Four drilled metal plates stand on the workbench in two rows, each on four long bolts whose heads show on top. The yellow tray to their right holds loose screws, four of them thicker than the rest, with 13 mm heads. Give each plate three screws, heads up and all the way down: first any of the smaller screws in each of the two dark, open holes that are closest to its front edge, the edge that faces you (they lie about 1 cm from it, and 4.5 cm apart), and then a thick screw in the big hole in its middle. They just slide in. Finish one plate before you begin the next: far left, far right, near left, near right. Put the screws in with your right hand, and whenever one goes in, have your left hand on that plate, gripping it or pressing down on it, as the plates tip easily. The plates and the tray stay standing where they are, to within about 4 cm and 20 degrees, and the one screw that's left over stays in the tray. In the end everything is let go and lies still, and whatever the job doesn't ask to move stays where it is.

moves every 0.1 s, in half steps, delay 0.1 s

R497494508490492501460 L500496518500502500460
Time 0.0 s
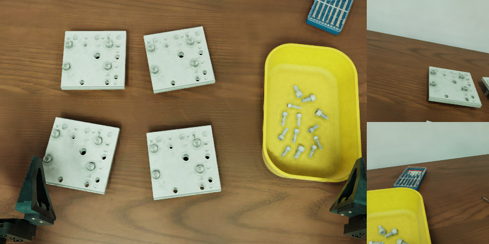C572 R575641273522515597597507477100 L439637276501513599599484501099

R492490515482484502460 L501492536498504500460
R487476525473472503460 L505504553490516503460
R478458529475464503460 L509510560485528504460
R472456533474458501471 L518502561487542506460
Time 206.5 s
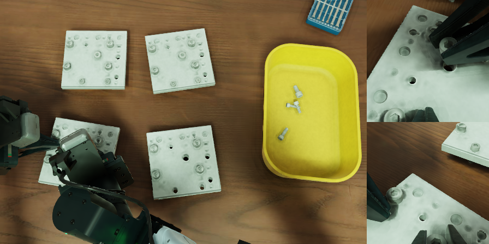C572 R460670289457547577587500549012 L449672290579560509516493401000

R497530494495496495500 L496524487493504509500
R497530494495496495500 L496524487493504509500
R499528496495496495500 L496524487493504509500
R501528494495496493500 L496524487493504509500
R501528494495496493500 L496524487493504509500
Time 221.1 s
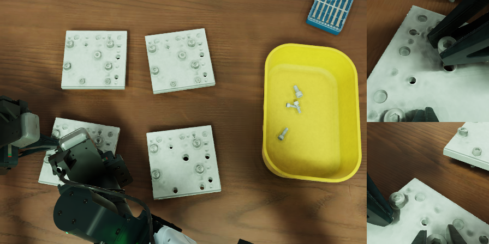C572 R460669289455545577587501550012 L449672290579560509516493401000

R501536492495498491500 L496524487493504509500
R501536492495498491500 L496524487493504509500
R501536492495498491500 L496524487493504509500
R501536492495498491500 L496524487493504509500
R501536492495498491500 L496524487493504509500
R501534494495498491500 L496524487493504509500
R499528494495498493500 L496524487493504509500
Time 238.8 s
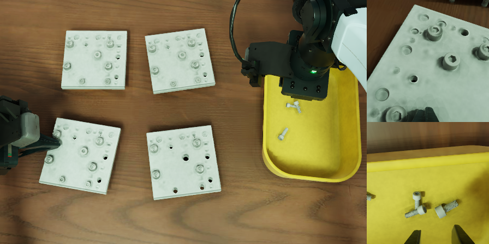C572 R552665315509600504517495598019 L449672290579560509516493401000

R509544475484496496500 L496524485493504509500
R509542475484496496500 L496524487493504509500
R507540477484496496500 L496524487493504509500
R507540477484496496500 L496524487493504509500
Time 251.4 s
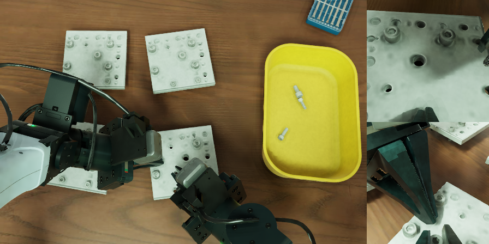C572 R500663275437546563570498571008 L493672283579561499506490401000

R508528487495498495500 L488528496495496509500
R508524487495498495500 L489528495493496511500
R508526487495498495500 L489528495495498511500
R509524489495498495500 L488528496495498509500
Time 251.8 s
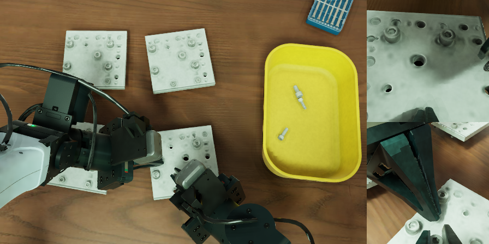C572 R500664275437546562570499571008 L493672283579561499506490401000

R507520491 L490526497495498509500
R505512495 L490526497495496509500
R502506498 L488528498495496509500
R502504500 L488528496495498509500
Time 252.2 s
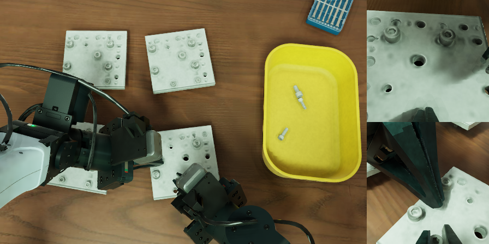C572 R501666273437549561569499572008 L493672283579561499506490401000

L489528495495498509500
L488528496495498509500
R493500493500494502500 L488528496495496509500
R486500484498488504500 L488528496495496509500
R486508486496490503500 L489528495495496511500
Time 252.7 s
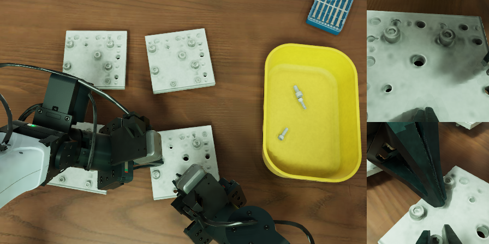C572 R500666273436548559568500573008 L493672283579561499506490401000

R489514493496492501500 L489528495495498511500
R497520496494496497500 L489528495495498509500
R501520496495498495500 L490526497495498509500
R501516496 L488526496495496509500
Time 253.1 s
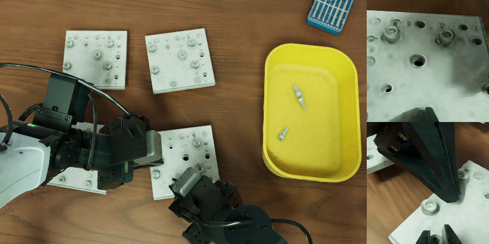C572 R499669271434550556565502576008 L493672283579561499506490401000

R500516498497500496500 L488528496495496509500
R502514498 L488528496495498509500
R502516498497500496500 L489528495495498509500
R502520498495500495500 L488528496495498509500
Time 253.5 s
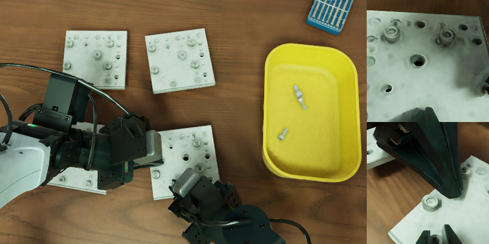C572 R499670271434551556565502576008 L493672283579561499506490401000

R502518500 L488528496495496511500
R500512500 L488526496495496511500
R500510500 L488526496495496511500
R500508500 L488526498497496510500
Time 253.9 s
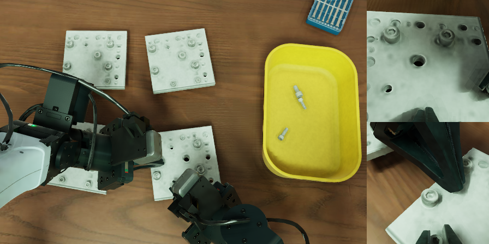C572 R499672271435552555565502576008 L493672282580560498506490401000

R500504498 L488526498497496510500
L488526496495496511500
L488526496495496511500
L488526496496496512500
L488526498497496510500
L488526496495496511500
L488526496495496511500
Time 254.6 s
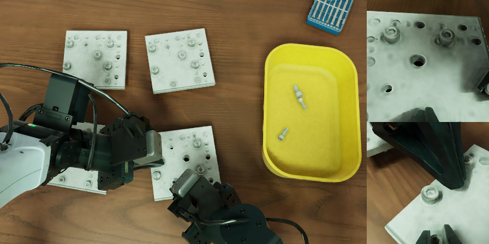C572 R499673271435553554565502576008 L493672282580560498506489401000

L488526498496496512500
L488526498496496512500
L488526498496496512500
L488526498496496512500
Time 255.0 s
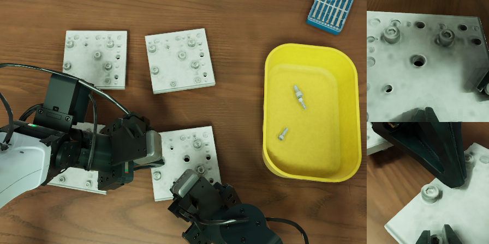C572 R499673271435553554565502576008 L493672282580560498505489401000

L488526498496496512500
L486526498496496512500
L488526498496496512500
L488526498496496512500
L488526498496496512500
R500500502500500500516 L488526498496496512500
R500500500500500500516 L486526498496496512500
R496484503505500505510 L488526498496496512500
R493468509509502509500 L488526498496496512500
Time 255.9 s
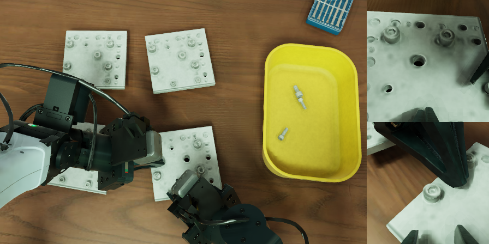C572 R499673271435553554565503576023 L493672282580560498505489401000

R490446513514502514500 L486526498496496512500
R490430515520502519500 L488526498496496512500
R503424521511506507500 L488526498496496512500
R517432522497510494500 L486526498496496512500
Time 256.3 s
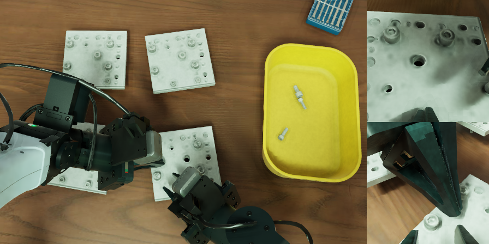C572 R499664271433549556565502576023 L493672282580560498505489401000

R533430539491514489500 L486526498496496512500
R542422564495518489500 L488526498496496512500
R543440560495516489500 L488526498496496512500
R547458558494514487500 L488526498496496512500
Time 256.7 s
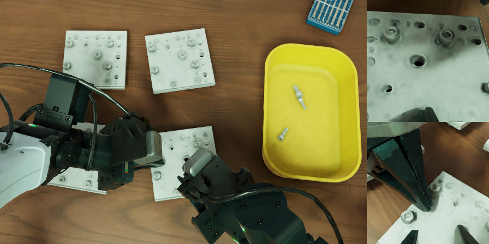C572 R507656277443560556572503569023 L493672282580560498505489401000

R555468559492512485500 L488526498496496512500
R553472559492512485500 L486526498496496512500
R553476561492510485500 L486526498496496512500
R557486562486510482500 L488526498496496512500
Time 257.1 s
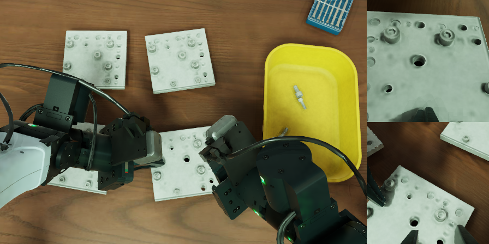C572 R516653284453569555577503563023 L493672282580560498505489401000

R557492560486510482500 L488526498496496512500
R557490562488508484500 L488526498496496512500
R560492564486508482500 L488526498496496512500
R559494560486508484500 L486526498496496512500
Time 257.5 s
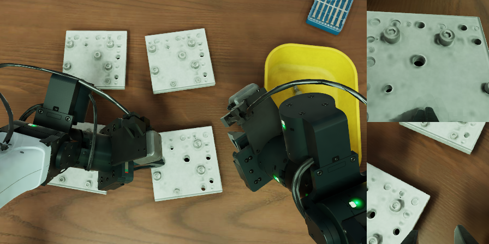C572 R526653291464580549582503557023 L493672282580560498505489401000

R561496562486510484500 L486526498496496512500
R565498563482510484500 L488526498496496512500
R563500560484510484500 L488526498496496512500
R565504563484510484500 L486526498496496512500
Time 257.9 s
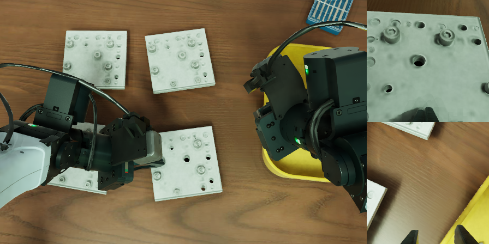C572 R536652299473588540586504550023 L493672282580560498505489401000

R569510563482510482500 L486526498496496512500
R569512563482512482500 L488526498496496512500
R573522562480512479500 L488526498496496512500
R575530560478514479500 L488526498496496512500
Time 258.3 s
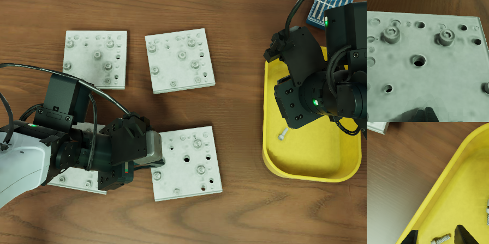C572 R545653307481594529589505545023 L493672282580560498505489401000

R572534556480512481500 L486526498496496512500
R561552544480512481500 L486526498496496512500
R550562535480512481500 L488526498496496512500
R541566527478512483500 L488526498496496512500
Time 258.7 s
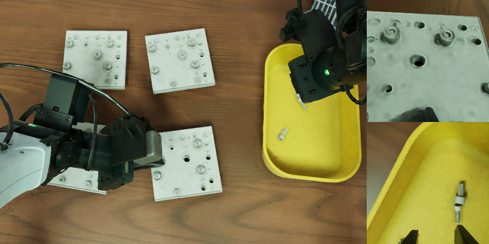C572 R553661313489598517592504538023 L493672282580560498505489401000

R536552519484510486500 L486526498496496512500
R530544516488512486500 L486526498496496512500
R527538513489510489500 L488526498496496512500
R523540513489510489500 L488526498496496512500
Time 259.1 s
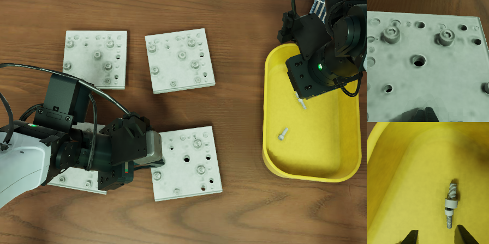C572 R555665315493599511593503535023 L493672282580560498505489401000

R521540509489510491500 L488526498496496512500
R519536508491508491500 L488526498496496512500
R519532510493508491500 L486526498496496512500
R517532508495506491500 L486526498496496512500
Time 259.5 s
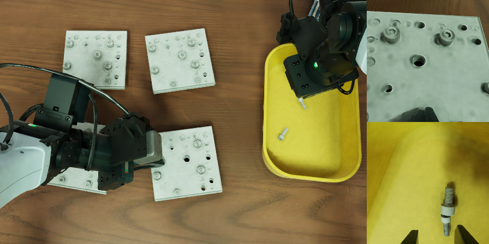C572 R555669315495600507594503533023 L493672282580560498505489401000

R515532508495506491500 L488526498496496512500
R516532504495504493500 L488526498496496512500
R514530504495504493500 L488526498496496512500
R513524506497502494500 L486526498496496512500
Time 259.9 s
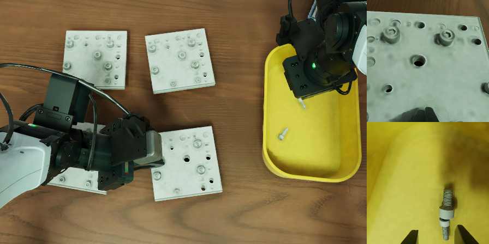C572 R556671315495600506595503532023 L493672282580560498505489401000

R513522506497502494500 L486526498496496512500
R513522506497502494500 L488526498496496512500
R513522506497502494500 L488526498496496512500
R513522506497502494500 L488526498496496512500
R511516507499502494500 L486526498496496512500
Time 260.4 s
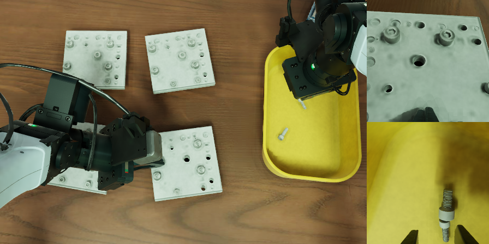C572 R556673314496600504595502531023 L493672282580560498505489401000

R509506509 L486526498496496512500
R507498509 L488526498496496512500
R503498504 L488526498496496512500
L488526498496496512500
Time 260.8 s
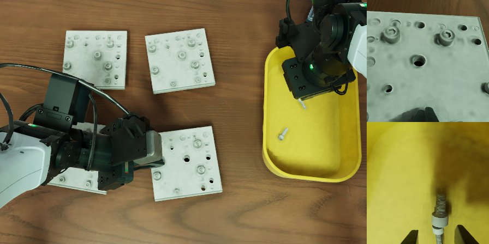C572 R557674316499600504595500531023 L493672282580560498505489401000

L486526498496496512500
L486526498496496512500
L488526498496496512500
R504510501 L488526498496496512500
R503518504498502498500 L488526498496496512500
R504528502 L486526498496496512500
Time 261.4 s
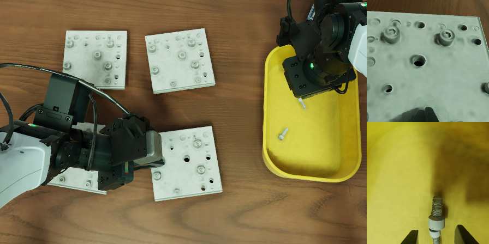C572 R558675316499600505595500530023 L493672282580560498505489401000

R504528501497502496500 L488526498496496512500
R502520498 L488526498496496512500
R501518494494500497500 L488526498496496512500
R499520490492500499500 L486526498496496512500
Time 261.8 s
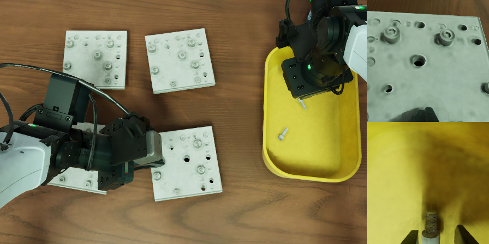C572 R558678317500600505596498529023 L493672282580560498505489401000

R499520490492498499500 L486526498496496512500
R499516492494498499500 L488526498496496512500
R499512492 L488526498496496512500
R499508492 L488526498496496512500
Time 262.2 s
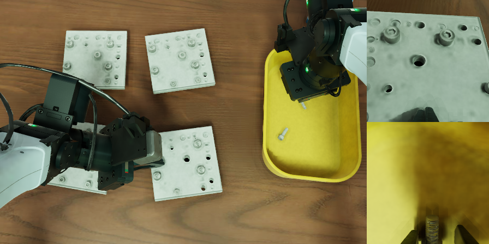C572 R559681316501600502596499529023 L493672282580560498505489401000

R499508492 L486526498496496512500
R499506492 L486526498496496512500
R499508492 L488526498496496512500
R499508492 L488526498496496512500
R497508492 L488526498496496512500
R499508492 L488526498496496512500
R499506492 L488526498496496512500
R499506492 L486526498496496512500
R499506494 L486526498496496512500
R499504494 L488526498496496512500
R499502496 L488526498496496512500
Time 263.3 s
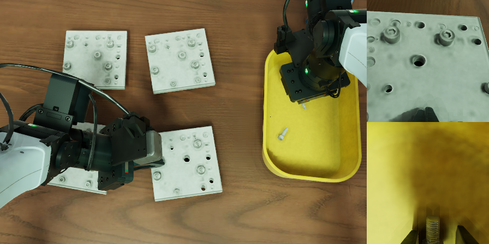C572 R559681316501600501596499530023 L493672282580560498505489401000

R499502496 L488526498496496512500
R499502496 L486526498496496512500
R499502496 L486526498496496512500
R499502496 L488526498496496512500
R498502498498500500494 L488526498496496512500
R498502498498500500494 L488526498496496512500
R500502498498500500489 L488526498496496512500
R500502498498500500490 L486526498496496512500
R502502498498500498492 L486526498496496512500
